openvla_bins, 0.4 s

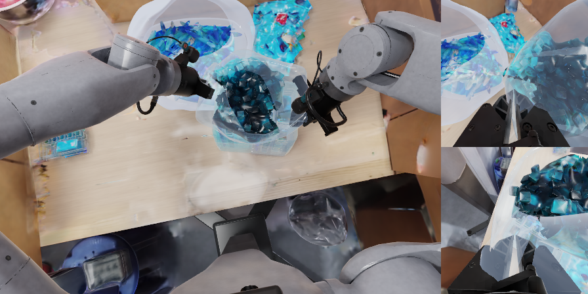R 174 -56 632, -30 39 87, -42 -88 24, 3. L -34 -149 680, 48 -7 87, 78 48 -40, 2. Camera 856, -9 -24 -97

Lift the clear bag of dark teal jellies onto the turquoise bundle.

130 129 133 128 128 128 0 129 129 133 128 128 128 0
